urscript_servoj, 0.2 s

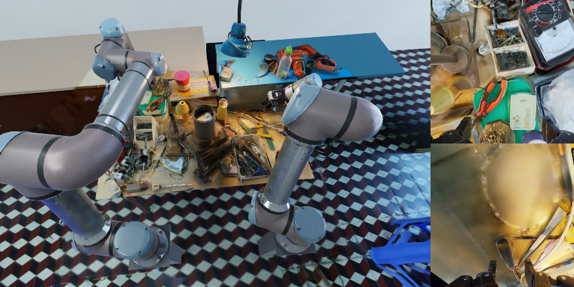R joints 64 -63 106 -130 -52 -99, 642 -285 63, 24 58 -78, -94 33 -5, 38. L joints 79 -76 84 -105 -90 4, 637 305 269, 12 -3 -99, 26 97 0, 87. Camera -118 30 1006, 50 -3 -86, -8 -100 -1
servoj([1.1103, -1.1028, 1.8504, -2.2636, -0.9003, -1.7234]) # right
rq_move(144) # right
servoj([1.3742, -1.3300, 1.4672, -1.8300, -1.5771, 0.0782]) # left
rq_move(1) # left

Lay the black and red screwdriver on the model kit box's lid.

servoj([1.1222, -1.0476, 1.8271, -2.2690, -0.8644, -1.7000]) # right
rq_move(0) # left
